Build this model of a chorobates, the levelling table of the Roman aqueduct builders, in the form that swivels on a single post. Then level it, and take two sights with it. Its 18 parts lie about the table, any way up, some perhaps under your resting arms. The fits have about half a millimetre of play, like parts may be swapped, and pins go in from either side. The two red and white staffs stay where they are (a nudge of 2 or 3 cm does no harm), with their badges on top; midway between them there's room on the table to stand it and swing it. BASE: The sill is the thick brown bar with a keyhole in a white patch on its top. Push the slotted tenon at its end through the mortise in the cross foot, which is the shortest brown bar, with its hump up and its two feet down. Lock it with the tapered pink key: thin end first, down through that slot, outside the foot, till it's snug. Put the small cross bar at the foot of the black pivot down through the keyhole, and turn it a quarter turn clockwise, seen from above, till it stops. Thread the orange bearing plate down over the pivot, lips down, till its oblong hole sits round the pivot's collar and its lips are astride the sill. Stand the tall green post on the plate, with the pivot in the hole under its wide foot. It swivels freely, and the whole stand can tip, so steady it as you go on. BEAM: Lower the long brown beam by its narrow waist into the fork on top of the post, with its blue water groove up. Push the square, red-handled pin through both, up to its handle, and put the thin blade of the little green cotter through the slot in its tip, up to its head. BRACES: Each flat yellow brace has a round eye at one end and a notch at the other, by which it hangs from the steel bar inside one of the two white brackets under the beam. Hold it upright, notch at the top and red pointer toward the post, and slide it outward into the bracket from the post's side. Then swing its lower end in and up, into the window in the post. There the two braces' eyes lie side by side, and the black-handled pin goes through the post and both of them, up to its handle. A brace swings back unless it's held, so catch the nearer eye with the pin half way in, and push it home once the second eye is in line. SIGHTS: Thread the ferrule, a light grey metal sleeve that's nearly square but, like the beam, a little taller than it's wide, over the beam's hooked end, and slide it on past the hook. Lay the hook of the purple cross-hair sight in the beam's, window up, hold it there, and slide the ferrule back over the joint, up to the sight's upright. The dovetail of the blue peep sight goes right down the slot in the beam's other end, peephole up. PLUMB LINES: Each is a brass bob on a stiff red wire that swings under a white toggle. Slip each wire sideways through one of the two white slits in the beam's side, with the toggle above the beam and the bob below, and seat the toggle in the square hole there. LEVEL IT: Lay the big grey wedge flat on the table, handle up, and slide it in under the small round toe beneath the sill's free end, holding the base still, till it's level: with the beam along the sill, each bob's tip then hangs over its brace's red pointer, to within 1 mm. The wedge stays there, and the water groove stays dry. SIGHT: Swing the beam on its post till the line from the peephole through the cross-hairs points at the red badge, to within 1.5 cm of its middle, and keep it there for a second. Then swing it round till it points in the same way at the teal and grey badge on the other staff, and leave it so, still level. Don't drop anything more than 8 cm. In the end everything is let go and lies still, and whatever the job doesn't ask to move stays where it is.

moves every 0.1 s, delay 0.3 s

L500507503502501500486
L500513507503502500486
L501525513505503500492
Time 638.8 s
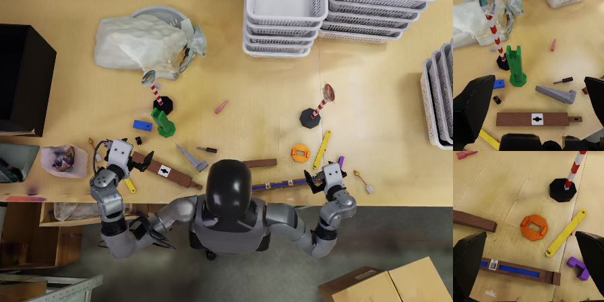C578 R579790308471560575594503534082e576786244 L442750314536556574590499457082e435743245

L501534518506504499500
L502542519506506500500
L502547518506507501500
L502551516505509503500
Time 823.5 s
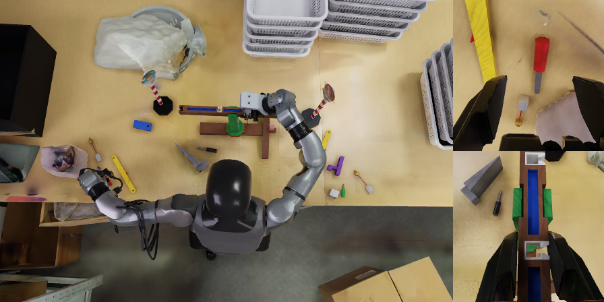C578 R515780351434575502505501600024e565749307 L392825298490598517421502439060e426764268

hold
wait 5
L500507500500500501479
L500515499501500502479
L500520499501501502489
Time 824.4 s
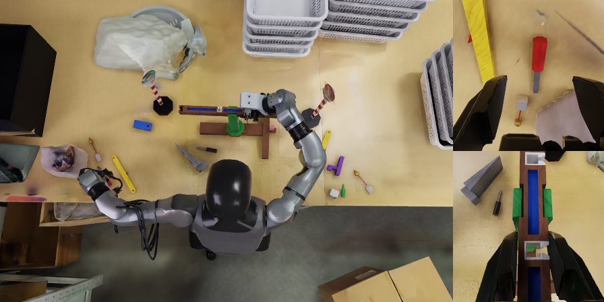C578 R515780351434575502505501600024e565749307 L391825298489598516421501439060e426764268

L500522498e500506500
L499519499e500503504
L500517499
L499513500
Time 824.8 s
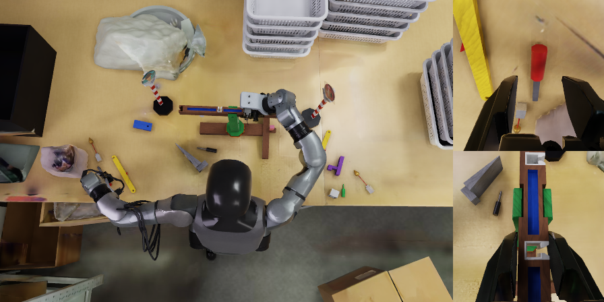C578 R515780351434575502505501600024e565749307 L391830298487598516420499440040e426766267

L499510500
L500507497
L500504496
L500502497
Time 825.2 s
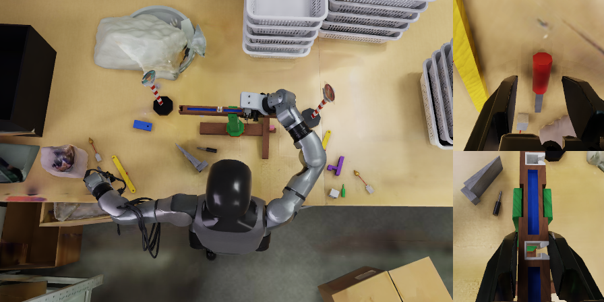C578 R515780351434575502505501600024e565749307 L391835299487598517419499441040e426768269

L500502498
L500501499
L501501498
hold
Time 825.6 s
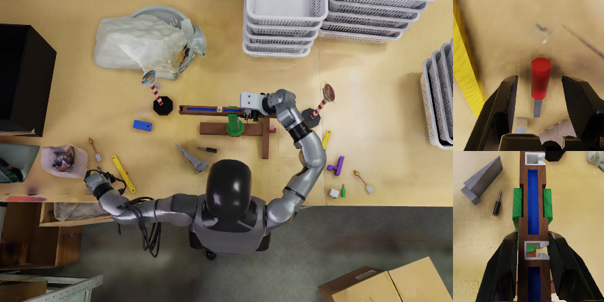C578 R515780351434575502505501600024e565749307 L391836299487598516419499441040e426769269

hold
L502501502
L501501501
hold
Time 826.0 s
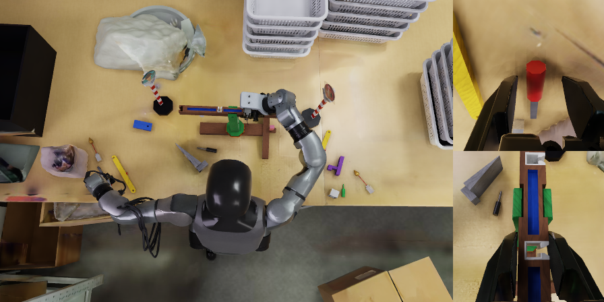C578 R515780351434575502505501600024e565749307 L390836298486598515420498440040e426769269

hold
hold
hold
L501501500501499500460
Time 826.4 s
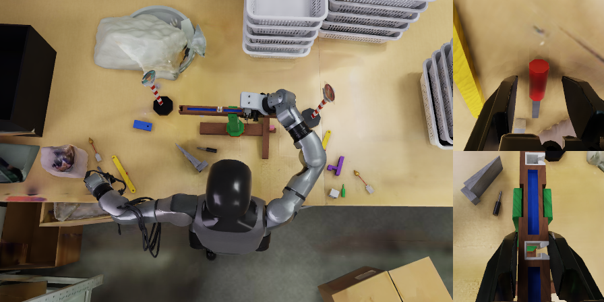C578 R515780351434575502505501600024e565749307 L391836298486598516420499440040e426769269

L500501500501499500460
L501501500501500500476
L501500501501500500486
L501500501500500500487
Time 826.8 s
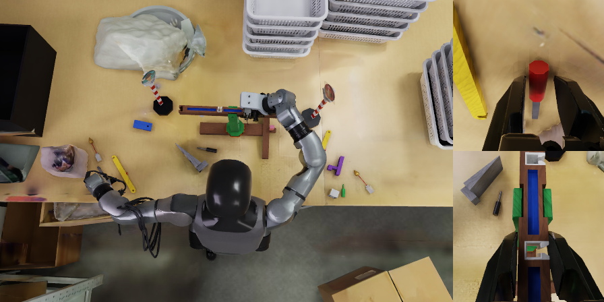C578 R515780351434575502505501600024e565749307 L391836298486598516420499440020e426769269

L501500501500500499487
hold
hold
hold
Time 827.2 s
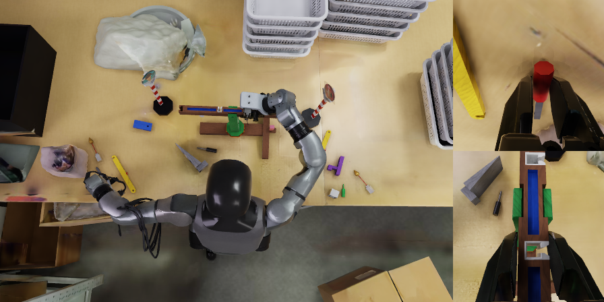C578 R515780351434575502505501600024e565749307 L390836298486598517420498440015e426769268

L502500500
hold
L501493501
L500485500
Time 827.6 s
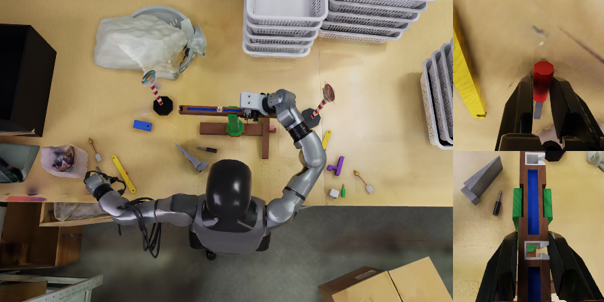C578 R515780351434575502505501600024e565749307 L391836298486598517420499440015e426769269

L502479503
L505477509503501499490
L512485516505502497490
L517493519507503495490
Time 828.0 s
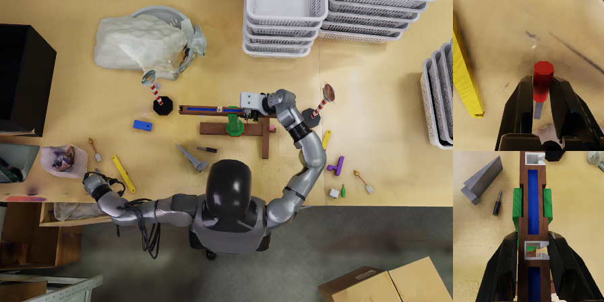C578 R515780351434575502505501600024e565749307 L390834296486598515420498440015e426767268

L527499525509504491490
L534502525509505489490
L546501530511506486490e500500496
L554499533513507483490e500501496
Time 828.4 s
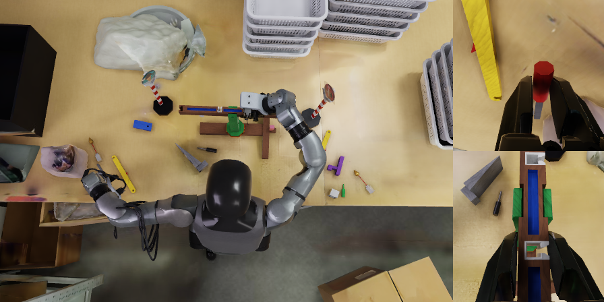C578 R515780351434575502505501600024e565749307 L394829300491598520419504442015e426764267

L561495536514507481490
L565491537515507480490
L568488533514507479490
L568484530513508479490
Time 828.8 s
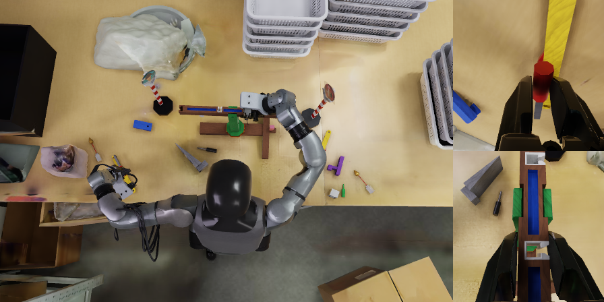C578 R515780351434575502505501600024e565749307 L410830309509595531417525449015e426765265

L569480527512508479490
L569478523511508479490
L569475519511507477490
L569472517510507477490e501507504
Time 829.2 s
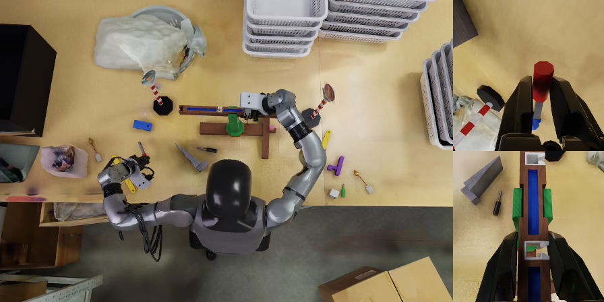C578 R515780351434575502505501600024e565749307 L432827320534583543423551462015e426769264

L568468513509508476490e501506506
L568465510509509477490
L567461506508509475490
L566460502506510475490
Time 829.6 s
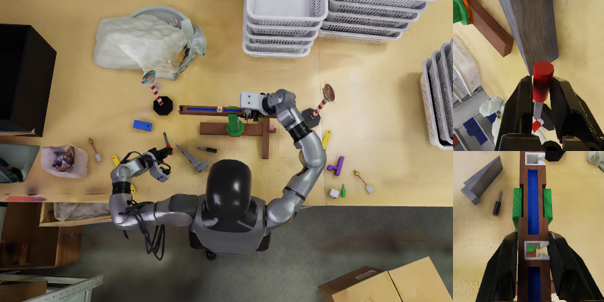C578 R515780351434575502505501600024e565749307 L456819327558566548436573477015e427773265

L563457497505511475490
L561456492504512475490
L558454486503513474490
L556452483502514474490
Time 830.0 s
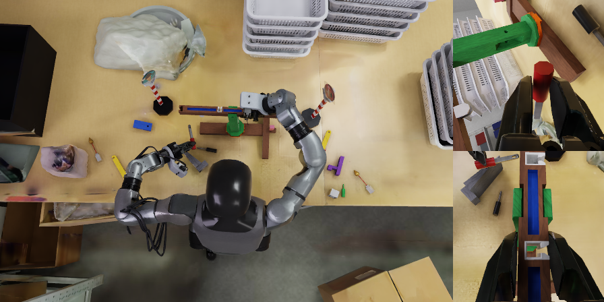C578 R515780351434575502505501600024e565749307 L478807330579542546457590491015e428777269

L546457480501514477490
L538462480500513481490
L527471483499511485490
L522474485500509487490
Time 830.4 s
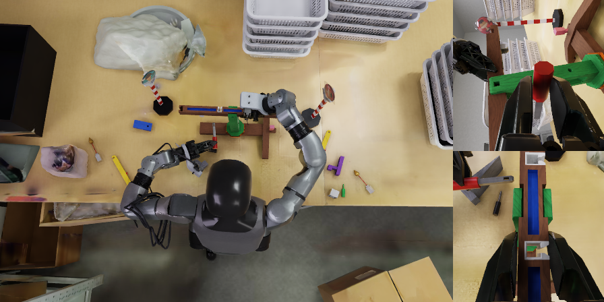C578 R515780351434575502505501600024e565749307 L498791326593514534485599500015e431783274

L514483494500506492490
L509487502500504495490
L504492508500502497490
L502495510
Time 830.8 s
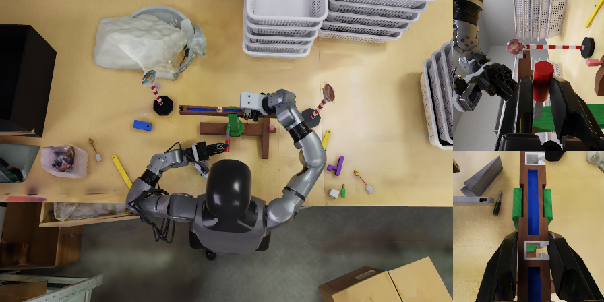C578 R515780351434575502505501600024e565749307 L507783322597499522501600501015e433787278

L501496506
L501496504
L501495501
L502494500
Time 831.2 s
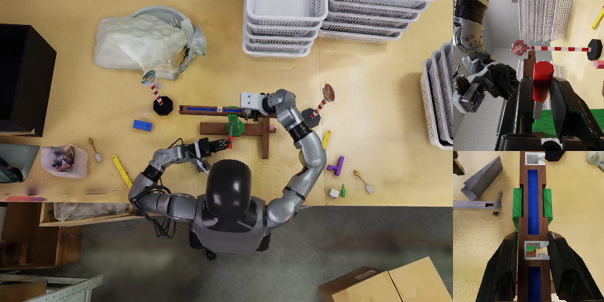C578 R515780351434575502505501600024e565749307 L508781324598497521503600501015e435788281

L502494499
L501494499
L501494499
L501493499
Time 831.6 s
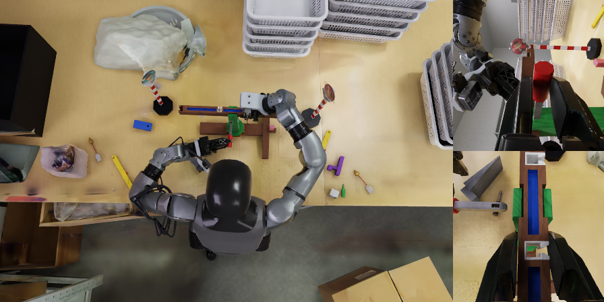C578 R515780351434575502505501600024e565749307 L508782325598497521503600500015e435788282

L501493499
L501493499
L501493499
L501493499
L501494499
L501496498
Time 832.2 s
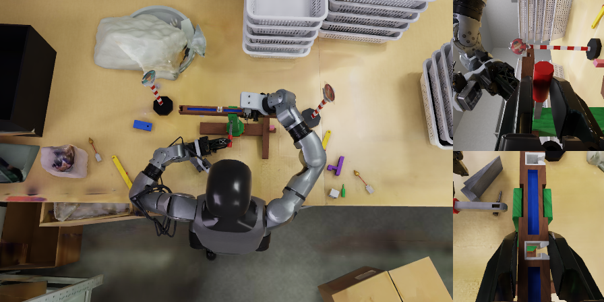C578 R515780351434575502505501600024e565749307 L508782325598497521503600500015e435788282

L501498498
hold
hold
hold
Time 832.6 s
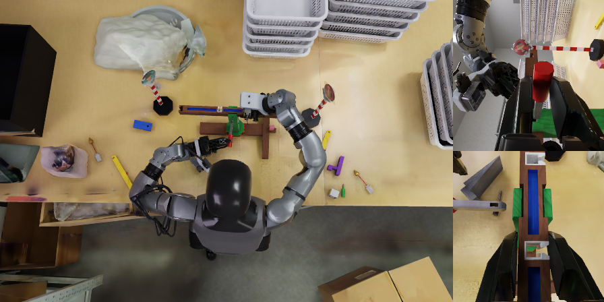C578 R515780351434575502505501600024e565749307 L508781325598496520504600501015e435788283

L501498502499499499490
L503497505499498498490
L503497506499498498490
L502498504
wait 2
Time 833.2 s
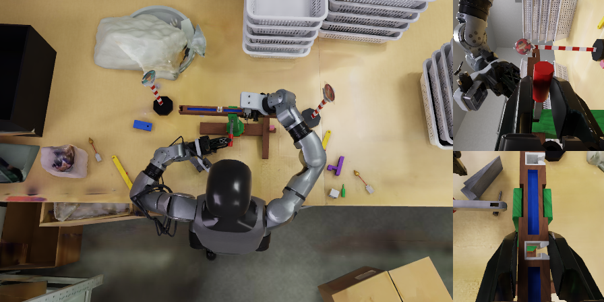C578 R515780351434575502505501600024e565749307 L509780326598494521506600501015e436788283

hold
hold
L500501500
L500502500499499501490
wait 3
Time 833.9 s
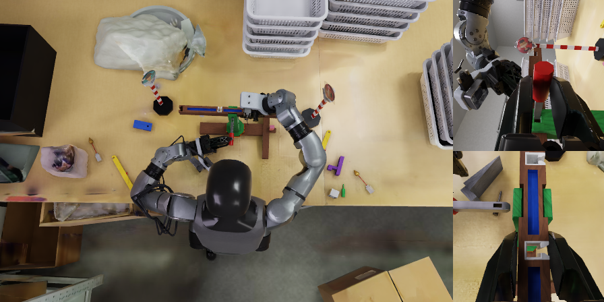C578 R515780351434575502505501600024e565749307 L509779327597494522507600500015e436789283

hold
L500500502
L500500504
L500500506
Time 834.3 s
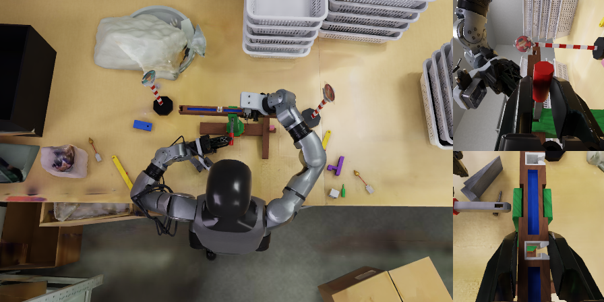C578 R515780351434575502505501600024e565749307 L509780327597494523506600499015e436789283

L500502507
L500501506
L500501506
L500500504
L500501502
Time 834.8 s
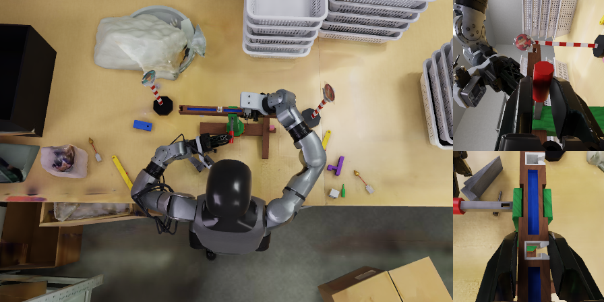C578 R515780351434575502505501600024e565749307 L509780329597495523506600500015e436789284

hold
hold
L500500504
L500500507
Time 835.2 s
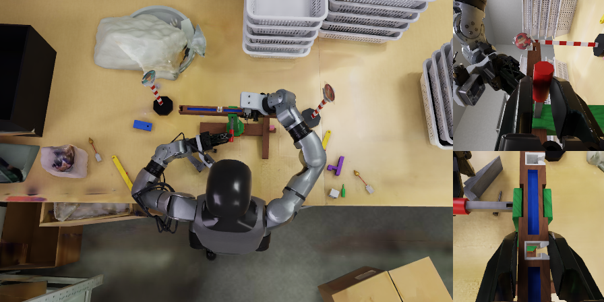C578 R515780351434575502505501600024e565749307 L509780329597495523506600499015e437789286

L500500508
L500501505
L500500503
hold
hold
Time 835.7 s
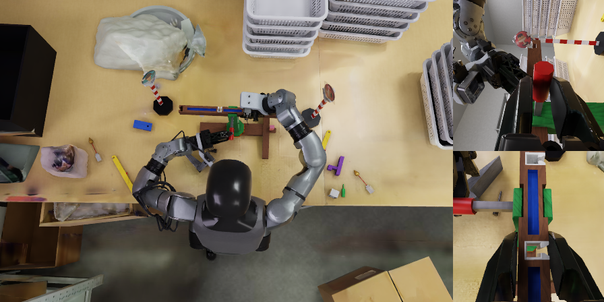C578 R515780351434575503505501600024e565749307 L510780331597495523506600500015e437789287

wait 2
L500500504500500499508
L501500506
L501500508
L501501508
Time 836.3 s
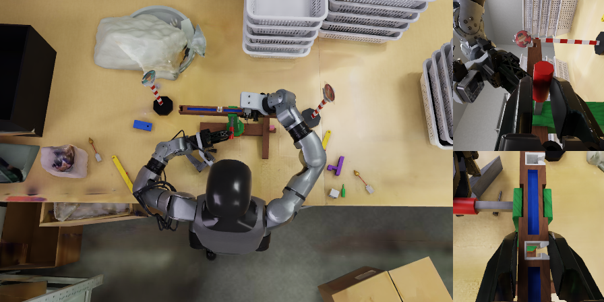C578 R515780351434575503505501600024e565749307 L510780332597494523506600499015e437789287

L500501505
L500501505
L500500506
L500501505
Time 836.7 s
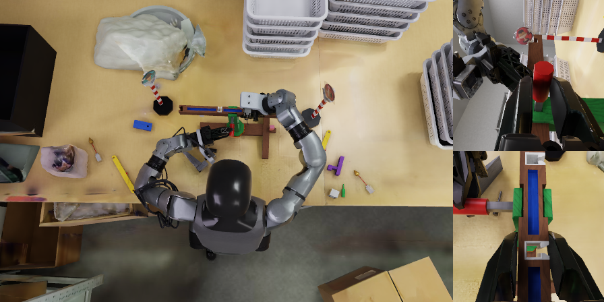C578 R515780351434575503505501600024e565749307 L510779335597494523507600499015e439789289

L500500502
hold
hold
hold
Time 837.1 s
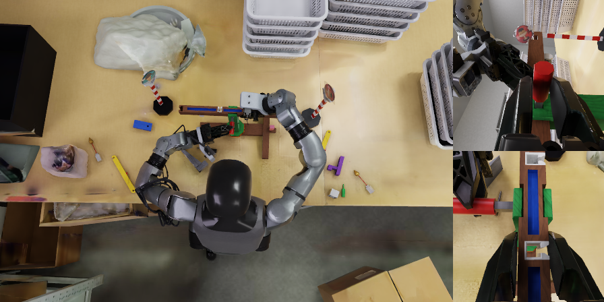C578 R515780351434575503505501600024e565749307 L510779336597493523507600499015e439789291

L501500504
L501500507500499500500
L500501508
L500501508
L500501506
L500501506
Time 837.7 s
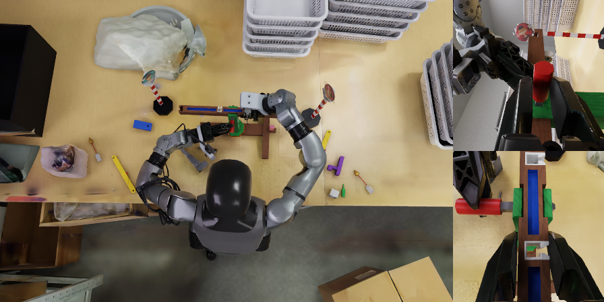C578 R515780351434575503505501600024e565749307 L510779338597493524507600499015e440789292

L500501507
L501501506
L500501503
hold
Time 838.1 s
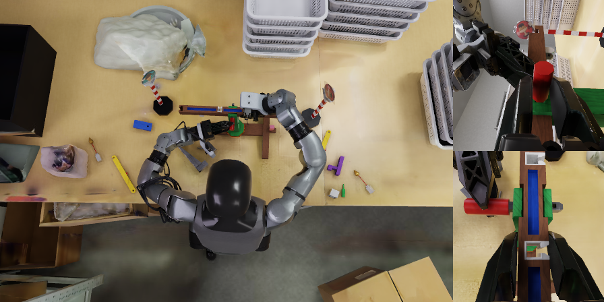C578 R515780351434575503505501600024e565749307 L510779340597493523507600499015e441788293

hold
hold
L500500501500500501526
L500500500500500500526
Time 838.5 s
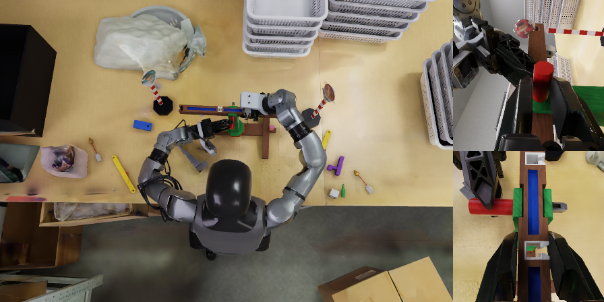C578 R515780351434575503505500600024e565749307 L510779341597493523507600499015e441788294

L500499500500500500515
L500499500
hold
hold
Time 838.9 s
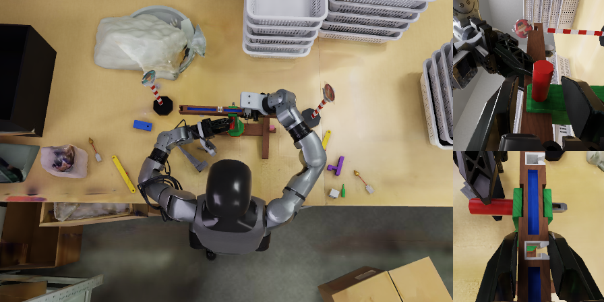C578 R515780351434575503505501600024e565749307 L510780341597494523507600499039e441788295

R500500500500500500526
R500500500500500500526
R500500500500500500521
hold
hold
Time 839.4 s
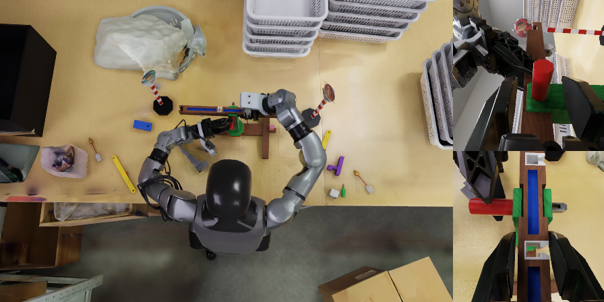C578 R515780351434575503505501600036e565749307 L510780341597494523507600499040e441788295

hold
R505494500500500500511
R510489500500500500511
R519480498500500500506
